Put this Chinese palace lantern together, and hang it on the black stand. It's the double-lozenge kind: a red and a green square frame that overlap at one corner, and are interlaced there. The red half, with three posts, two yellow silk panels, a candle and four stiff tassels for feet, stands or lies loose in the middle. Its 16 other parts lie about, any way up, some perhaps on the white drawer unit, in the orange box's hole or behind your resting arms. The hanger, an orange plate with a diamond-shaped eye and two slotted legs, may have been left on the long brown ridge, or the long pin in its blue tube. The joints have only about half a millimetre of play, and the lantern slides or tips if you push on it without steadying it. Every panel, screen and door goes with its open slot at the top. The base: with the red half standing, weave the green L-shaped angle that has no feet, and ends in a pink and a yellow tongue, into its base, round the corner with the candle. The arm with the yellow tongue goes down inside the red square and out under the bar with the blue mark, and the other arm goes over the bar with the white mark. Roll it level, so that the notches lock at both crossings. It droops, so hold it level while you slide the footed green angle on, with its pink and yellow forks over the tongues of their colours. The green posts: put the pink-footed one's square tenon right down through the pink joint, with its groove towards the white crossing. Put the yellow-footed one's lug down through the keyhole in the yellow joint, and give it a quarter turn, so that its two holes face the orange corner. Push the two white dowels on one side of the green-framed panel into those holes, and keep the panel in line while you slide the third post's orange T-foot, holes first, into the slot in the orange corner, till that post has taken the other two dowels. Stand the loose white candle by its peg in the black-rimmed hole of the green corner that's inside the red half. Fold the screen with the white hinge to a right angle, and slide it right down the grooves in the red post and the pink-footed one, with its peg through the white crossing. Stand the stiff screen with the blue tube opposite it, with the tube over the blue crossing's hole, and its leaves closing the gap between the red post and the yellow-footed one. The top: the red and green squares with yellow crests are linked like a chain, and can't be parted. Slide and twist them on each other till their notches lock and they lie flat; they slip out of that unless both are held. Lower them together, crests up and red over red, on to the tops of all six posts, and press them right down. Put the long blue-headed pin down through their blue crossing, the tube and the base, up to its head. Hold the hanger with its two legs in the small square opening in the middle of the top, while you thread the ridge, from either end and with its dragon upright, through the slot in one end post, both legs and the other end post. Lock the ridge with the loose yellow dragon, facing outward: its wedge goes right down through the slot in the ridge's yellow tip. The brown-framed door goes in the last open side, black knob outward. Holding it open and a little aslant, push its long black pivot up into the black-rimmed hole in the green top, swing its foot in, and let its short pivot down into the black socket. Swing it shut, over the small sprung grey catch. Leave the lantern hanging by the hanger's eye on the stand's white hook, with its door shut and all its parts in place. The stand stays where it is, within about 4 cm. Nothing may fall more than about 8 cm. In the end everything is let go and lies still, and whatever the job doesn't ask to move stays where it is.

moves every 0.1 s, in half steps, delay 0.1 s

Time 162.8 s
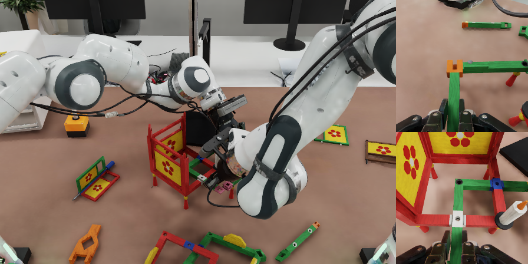C536 R508688437459582540566497575016e580550383 L537688472550569448428500431016e422598431

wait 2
R502500500502500502490
hold
R500500500504500502490
R498502500506500502490
R498502500506500502490
R498506500506502502490
R498508502506502502490
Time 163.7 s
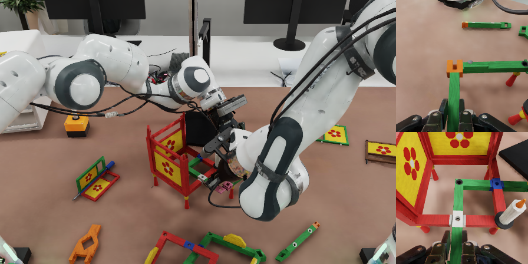C536 R508687437458580542566496575016e580550383 L537688472550569448427500431016e422598431

R498510504
R498512504e482512490
R498512504e484510490
R498508504
R496506504
